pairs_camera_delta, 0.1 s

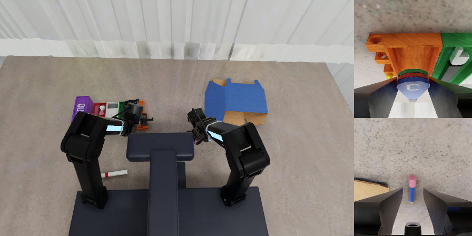R 95 100 981, -5 27 96, -99 15 -9, 34. L -201 2 1029, -6 -16 99, -100 6 -5, 39. Camera 945, 1 -49 -87

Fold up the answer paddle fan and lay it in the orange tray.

R: position x=+0 y=-2 z=+0 rotation rx=+0.7 ry=+0.2 rz=+0.1 grip=+1 | L: position x=-2 y=-2 z=-1 rotation rx=+0.8 ry=-0.8 rz=-0.4 grip=-38
